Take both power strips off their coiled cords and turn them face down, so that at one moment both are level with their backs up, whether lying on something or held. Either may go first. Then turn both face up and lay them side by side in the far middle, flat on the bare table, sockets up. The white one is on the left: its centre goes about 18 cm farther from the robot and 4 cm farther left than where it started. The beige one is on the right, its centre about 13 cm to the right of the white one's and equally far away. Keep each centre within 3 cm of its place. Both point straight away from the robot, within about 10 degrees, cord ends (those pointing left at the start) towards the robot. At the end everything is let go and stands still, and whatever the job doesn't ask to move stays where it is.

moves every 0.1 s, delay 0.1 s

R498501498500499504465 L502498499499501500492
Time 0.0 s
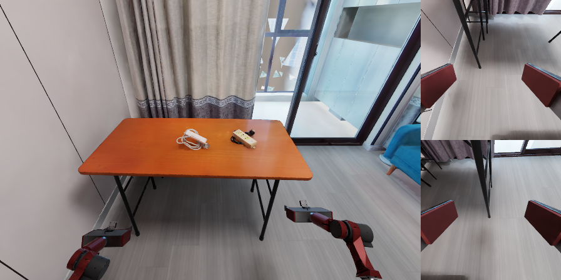C534 R604692390498567575600502501091e612654257 L394706371497568573600501503092e391657238 E500534

R498500497499497507465 L504497499499502500491
R496501495498496511488 L507495498498503500500
R494502494497495515500 L510493497498503500500
R494502493496495516500 L510492498498503500500
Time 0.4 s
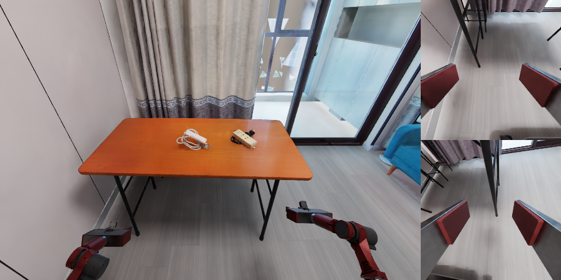C534 R601693388484567572598516507057e615654257 L396704370499570572600501501084e390657238 E500534

R495502492495496515500 L510492497497504500500
R494501493495497514500 L510492497497504500500
R494501494495498513500 L510492498498504500500
R494501494494499513500 L510492498498504500500
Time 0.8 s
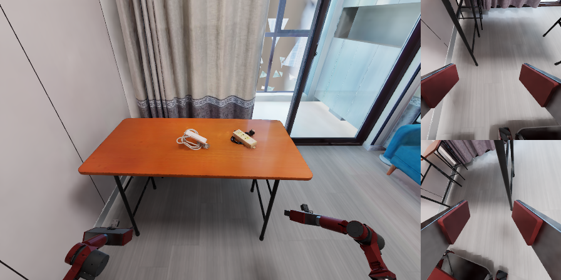C534 R596695384462567564591541510057e620653258 L400700368503573568600501495084e388657240 E500534

R494502493493499513500 L510492497498503500500
R494502493493499512500 L510492498498503500500
R494501494492500512500 L511492498497504500500
R494501494492501512500 L510492498497504500500
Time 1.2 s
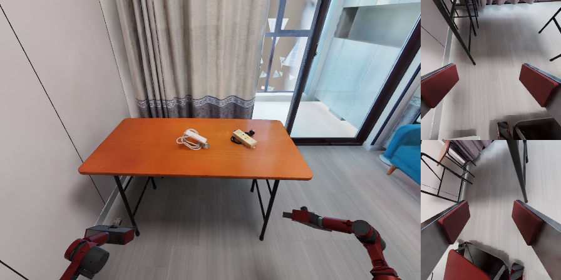C534 R593696381450565557582557507057e621652260 L404697366505575566600500491084e387657242 E500534

R494501494492501511500 L510492499498504500500
R493501494492502511500 L511492499498504500500
R493500495492503510500 L511491499498504500500
R493501494491503510500 L510491498498504500500
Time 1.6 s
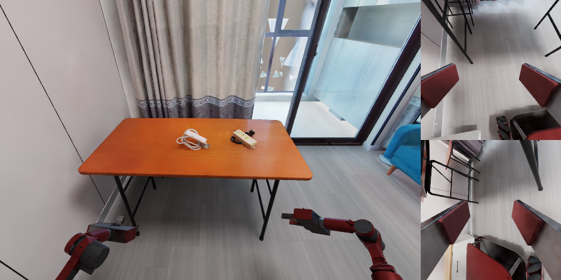C534 R589696378439562550569572495057e620651263 L409692365509578562599500486084e386656245 E500534

R494501494491504510500 L510492498498503500500
R494501494491505510500 L511492499498503500500
R494501494491505509500 L511491499498504500500
R494501494492505509500 L511491499498504499500
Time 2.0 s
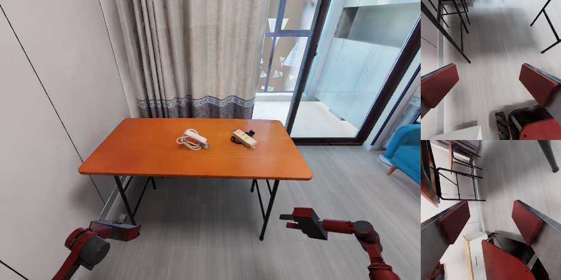C534 R586696375434559546558579483057e619651264 L412689364511579560598500482084e386656248 E500534

R494500495492505509500 L511492499498504499500
R494499495492506508500 L510492499498504500500
R493499495492506508500 L511491499498504500500
R493500494493506507500 L511491499498504500500
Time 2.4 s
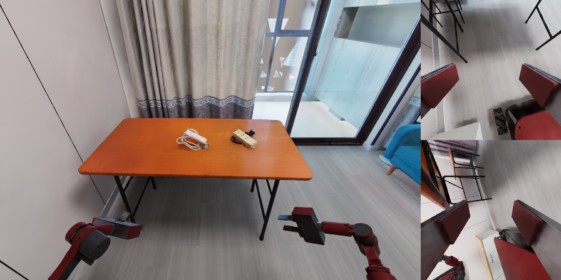C534 R582696373429554545543584467057e616652264 L418685363515581556597498476084e386655253 E500534

R494499495493506507500 L510492499498504500500
R494498495494505506500 L510492500498504500500
R494496495495505505500 L511491500498504499500
R493495494496505504500 L511491500498504499500
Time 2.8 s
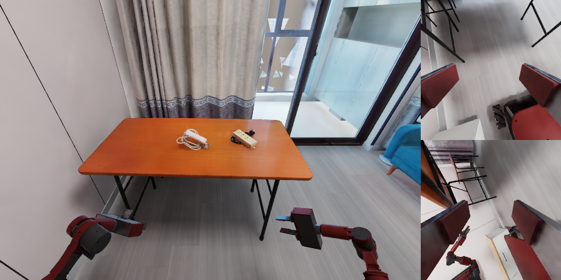C534 R579695371427552545533584457057e613653261 L421682362518583553596497472084e386655257 E500534

R494494495496504503500 L511492499498503500500
R483484488494506506500 L524480498496508499500
R473473482493509508500 L536469496493512498500
R468469479493509508500 L541463498493513498500
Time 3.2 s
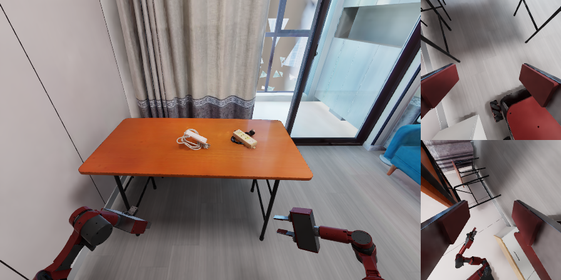C534 R570687365427548549518582446057e606655254 L431673360525586544592493462084e389652268 E500534

R467467480494508507500 L543463498493514498500
R467467481495508506500 L542462500494514498500
R467466481495508506500 L543462499493514497500
R467466482495508505500 L543462500493514497500
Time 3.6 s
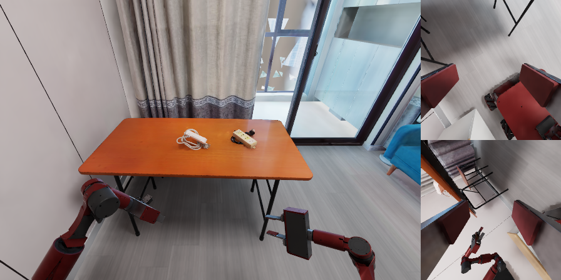C534 R558674358428545553504579439057e596656244 L447660359534589530584486448084e396645285 E500534

R467465484496508505500 L542462502494513497500
R467465483496508506500 L543462501494514497500
R467466484496508506500 L543462501495514497500
R467467485496508505500 L542463501495513498500
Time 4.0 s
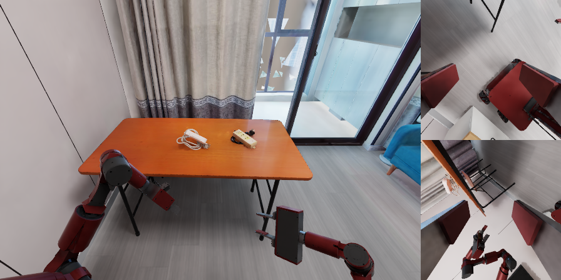C534 R542657350431542559487573433057e579654235 L467642359543590511569476432084e409632303 E500534

R467466486496508505500 L542463501495513498500
R467465486496508505500 L543461502495514497500
R467465486496508505500 L543462503495514497500
R466465486497508505500 L543462503495514497500
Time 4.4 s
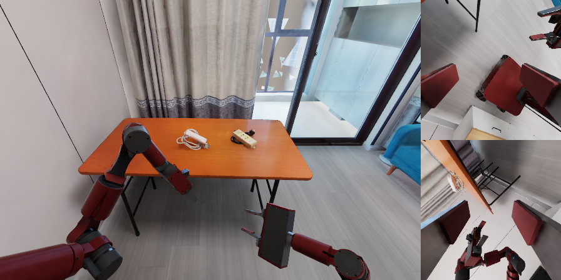C534 R529644345435541564475568431057e564650229 L483629359546589497556469423084e420618314 E500534

R467466487497509505500 L542462503495514497500
R474473490498507504500 L534469502496511497500
R482481493499505503500 L524477502497507498500
R491490497499503502500 L512488502499504499500
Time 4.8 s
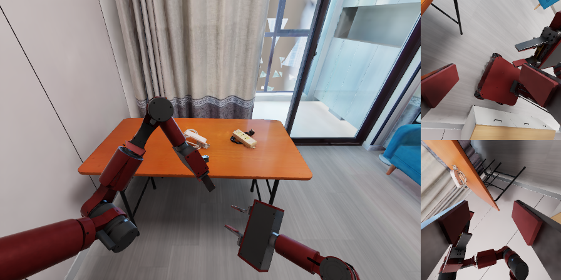C534 R516632339439540569464563431057e548641222 L498616359547587483541461417084e430602322 E500534

R498497499 L504495501
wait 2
B505501499
B510502499
B514503499
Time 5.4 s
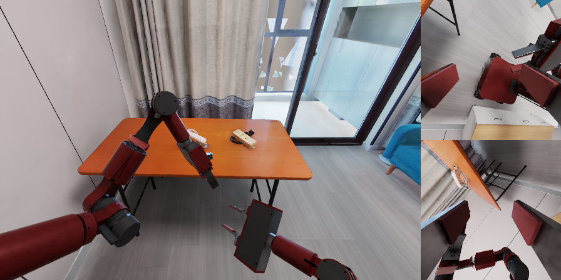C534 R515630339440540569462562431057e545639221 L500614360547586481538461416084e432598323 E500534

B517504499
B518505499
B519505499
B519505499
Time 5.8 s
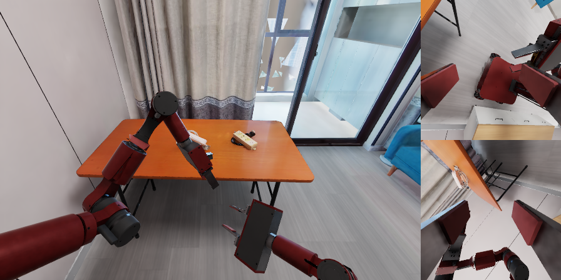C534 R512629340440540570461562432057e541638221 L498612361547586481538461416084e429597325 E500534

B519505499
B519505499
B519505499
B519505499
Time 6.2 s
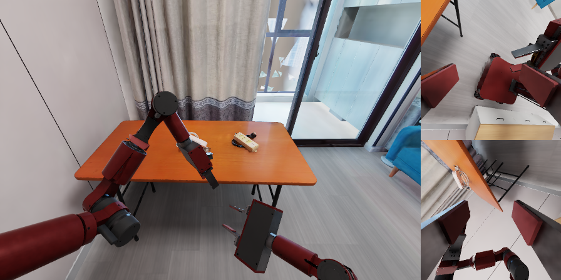C534 R515633339440540570461562432057e545642220 L501617360547586481538461416084e432601324 E500534

B519505499
B519505499
B519505498
B519505499
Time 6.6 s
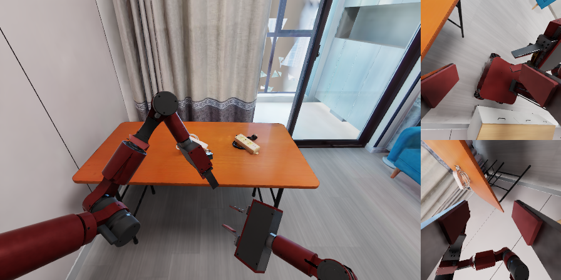C534 R514635335440540570461562432057e543644216 L500618356547586481538461416084e431603320 E500534

B519505499
B519505499
B519505499
B519505499
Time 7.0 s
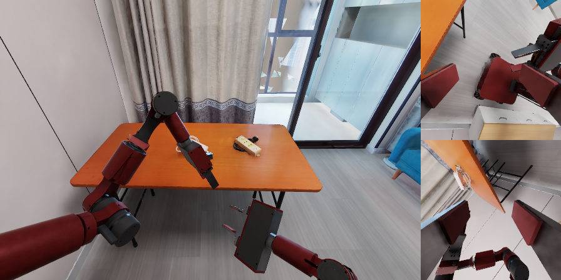C534 R512634340440540569462562431057e542643221 L498617361547586481538461416084e430602325 E500534

B518505498
B518505498
B518505499
B519505499
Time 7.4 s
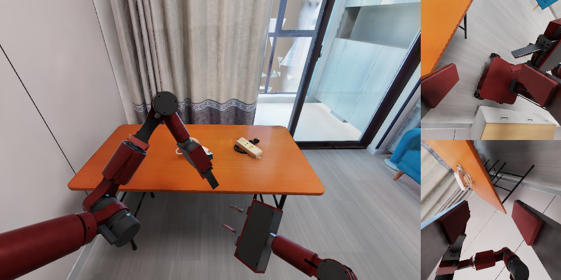C534 R515635339439540569462562431057e546644221 L500618360547586481539461417084e432603323 E500534

B519505499
B519505499
B519505499
B519505499
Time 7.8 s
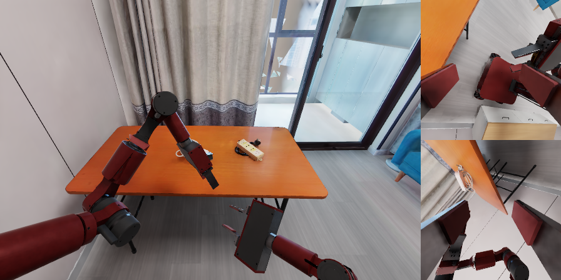C534 R512634339440540570461562432057e542643220 L498617360547586481538461416084e430602324 E500534

B519505498
B519505499
B519505499
B519505499
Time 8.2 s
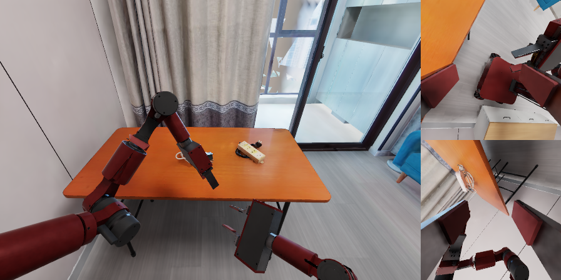C534 R515634337440540570461562432057e545643218 L501617358547586481538461416084e432602322 E500534

B519505499
B519505498
B519505498
B519505499
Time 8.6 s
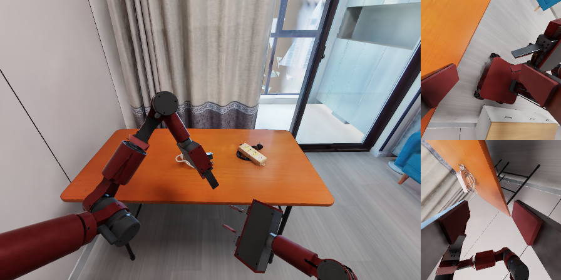C534 R513633336440540570461562432057e542642218 L498617358547586480537461416084e430601322 E500534

B519505499
B519505499
B518505499
B518505498
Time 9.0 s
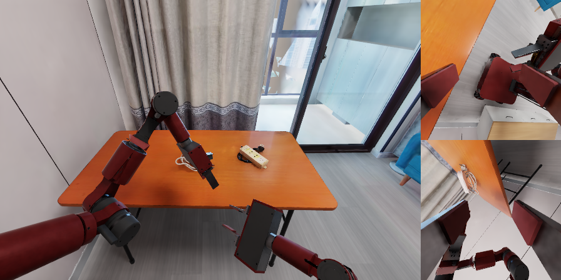C534 R514634339440540570461562432057e543643221 L499617361547586481538461416084e431602325 E500534

B518505499
B519505499
B519505499
B519505499
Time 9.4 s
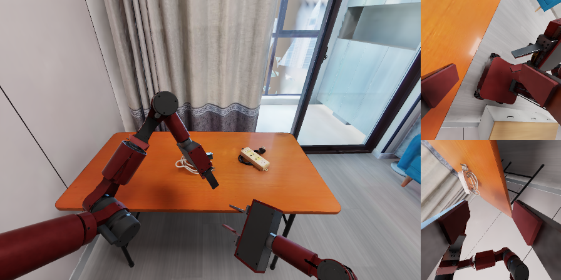C534 R513633339440540570461562432057e543642220 L499617360547586481538461416084e431601324 E500534

B519505499
B519505498
B519505498
B519505499
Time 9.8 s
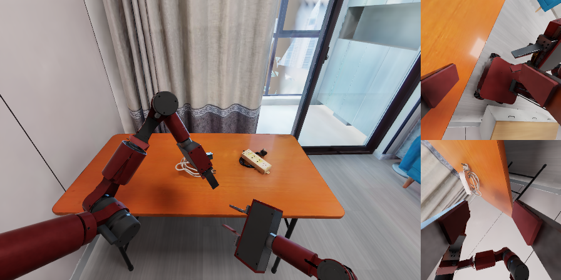C534 R517631338440540570462562432057e546640219 L502615359547586481538461416084e434599323 E500534

B519505499
B519505499
B519505499
B519505499
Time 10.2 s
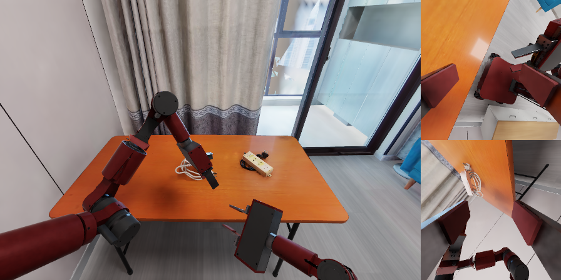C533 R516631338441540570461562432057e544640219 L502615359547586480537461416084e433599324 E500534

B519505499
B518505499
B518505498
B518505498
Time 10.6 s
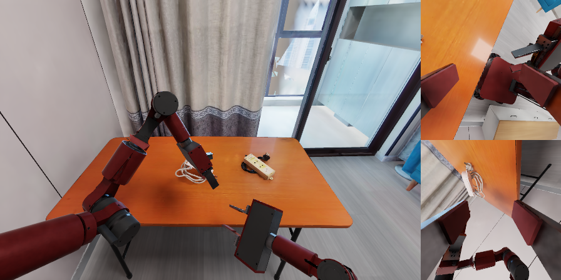C534 R509635341440540569462562431057e540644223 L495619362547586481538461416084e427603326 E500534

B519505499
B519505499
B519505499
B519505499
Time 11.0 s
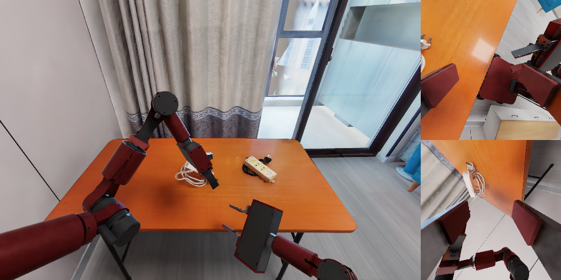C534 R515634342441540570461562432057e544643223 L501618363547586480537461416084e432602327 E500534

B519505499
B519505499
B519505498
B519505499
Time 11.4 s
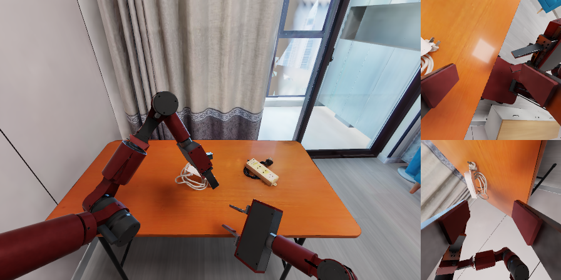C534 R513632338440540569462562431057e543641220 L499616359547586481538461416084e430600322 E500534

B519505499
B519505499
B519505499
B519504499
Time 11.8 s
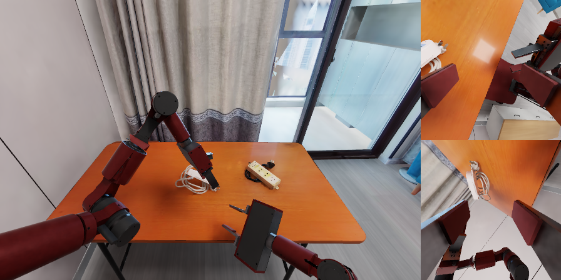C534 R515634338440540570461562432057e544643220 L501617360547586480537461416084e432602324 E500534

B519504498
B518505498
B518505499
B518505499
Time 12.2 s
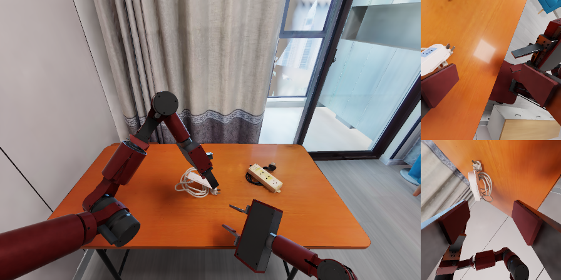C534 R512635340440540569462562431057e542644222 L498618361547586481538461416084e429603325 E500534

B519505499
B519505499
B519505499
B519505498
